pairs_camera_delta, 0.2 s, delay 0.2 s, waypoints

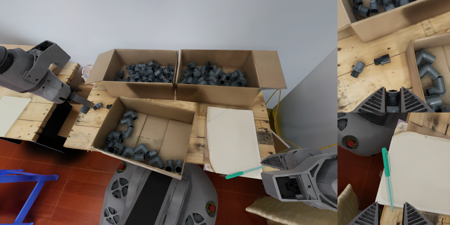R 281 164 411, 9 30 95, -12 -94 31, 34. L -285 -32 517, 20 29 94, 88 37 -30, 19. Base. Camera 571, -8 -49 -87

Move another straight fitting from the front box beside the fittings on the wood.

R: position x=+1 y=-1 z=+0 rotation rx=+0.0 ry=+0.0 rz=+0.3 | L: position x=-53 y=+2 z=+69 grip=-6 | base forward=-1 left=+0 turn_left=+0.0
